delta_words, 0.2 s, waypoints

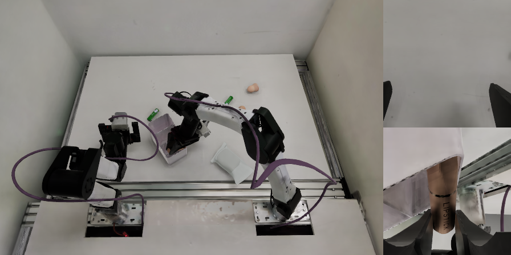R -86 841 391, -34 90 -27, 55 -5 -84, 20. L -294 860 501, -12 23 97, 99 10 10, 90. Camera 939, -1 86 50, 100 1 0

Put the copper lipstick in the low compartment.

R down 9 away 5 tipaway 2 close 20 L right 0
